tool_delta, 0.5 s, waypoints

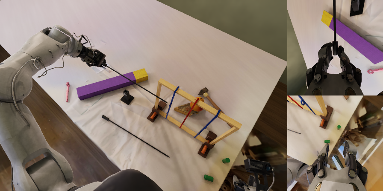R 378 679 22, 14 81 57, 98 -3 -20, 47. L -231 653 590, 56 81 17, -51 50 -70, 15. Camera 868, 0 86 50, 100 0 0

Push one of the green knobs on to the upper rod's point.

R503525639524470466490 L500500500500500500485
